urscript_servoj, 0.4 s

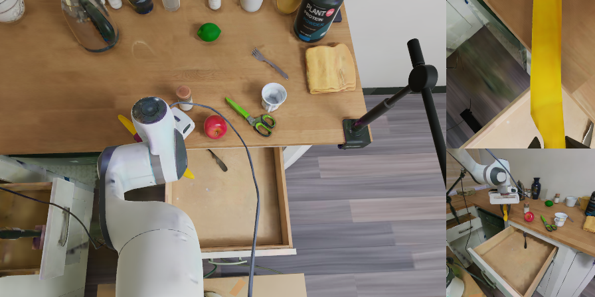R joints -10 -4 22 -135 3 132 6, 480 106 604, -3 4 -100, 76 -65 -4, 23. Camera 241 -32 1456, 30 -3 -95, -4 -100 2
servoj([-0.1749, -0.0615, 0.3834, -2.3526, 0.0568, 2.3117, 0.1021])
rq_move(183)

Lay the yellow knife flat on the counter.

servoj([-0.1396, 0.1957, 0.3999, -2.0490, -0.0871, 2.2433, 0.1826])
rq_move(255)
